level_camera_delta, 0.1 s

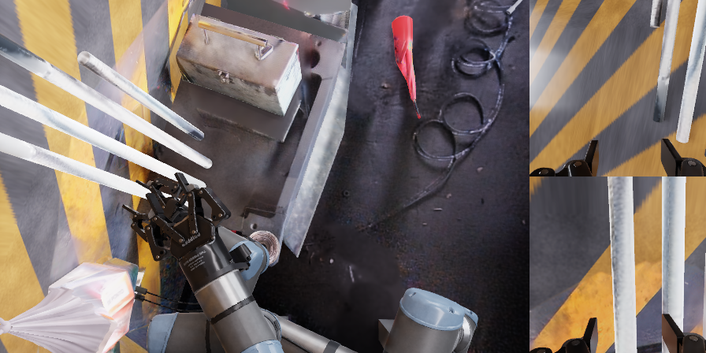R -433 1115 146, -86 19 48, 48 -4 88, 58. L -261 809 117, -51 3 86, -84 20 -50, 57. Camera 2526, -12 98 16, 99 13 0

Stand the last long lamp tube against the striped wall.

R503497499500500500499 L500500500500500500501
